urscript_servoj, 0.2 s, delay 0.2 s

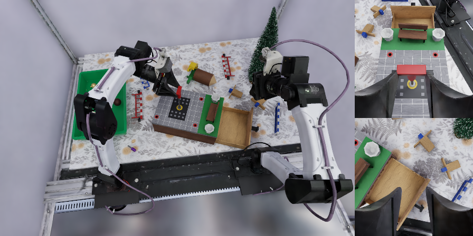R joints -6 54 66 -57 -13 -12, 242 -295 250, 72 16 -68, 22 -98 0, 39. L joints -25 111 104 -73 72 79, 291 11 235, -35 -89 -30, -93 36 1, 41. Camera -167 44 881, 46 -3 -89, -11 -99 -2
servoj([-0.0994, 0.9398, 1.1524, -0.9861, -0.2304, -0.2125]) # right
rq_move(138) # right
servoj([-0.4316, 1.9423, 1.8189, -1.2813, 1.2634, 1.3799]) # left
rq_move(131) # left

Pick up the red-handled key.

rq_move(137) # right
servoj([-0.4278, 1.9305, 1.8078, -1.2708, 1.2660, 1.3683]) # left
rq_move(255) # left
